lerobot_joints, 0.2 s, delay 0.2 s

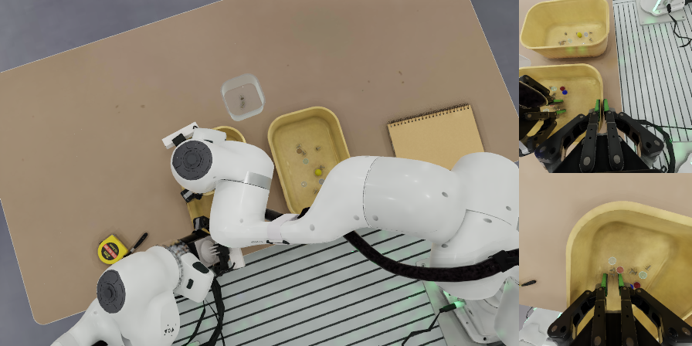R joints 36 34 19 -93 -13 124 43, 425 127 15, -1 0 -100, 30 -95 0, 20. L joints -78 -36 51 -173 -9 171 75, 296 128 63, 8 -58 -81, -99 3 -12, 5. Camera 258 66 1251, 13 -4 -99, -33 -94 0
{"right_j1.pos": 36.1, "right_j2.pos": 34.3, "right_j3.pos": 18.7, "right_j4.pos": -92.6, "right_j5.pos": -12.5, "right_j6.pos": 124.3, "right_j7.pos": 42.9, "right_grip.pos": 24, "left_j1.pos": -77.5, "left_j2.pos": -35.9, "left_j3.pos": 51.1, "left_j4.pos": -172.7, "left_j5.pos": -8.9, "left_j6.pos": 171.4, "left_j7.pos": 75.3, "left_grip.pos": 6}

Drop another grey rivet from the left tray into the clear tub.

{"right_j1.pos": 36.1, "right_j2.pos": 34.3, "right_j3.pos": 18.7, "right_j4.pos": -92.6, "right_j5.pos": -12.5, "right_j6.pos": 124.4, "right_j7.pos": 42.9, "right_grip.pos": 0, "left_j1.pos": -77.5, "left_j2.pos": -35.9, "left_j3.pos": 51.1, "left_j4.pos": -172.7, "left_j5.pos": -8.9, "left_j6.pos": 171.4, "left_j7.pos": 75.3, "left_grip.pos": 0}
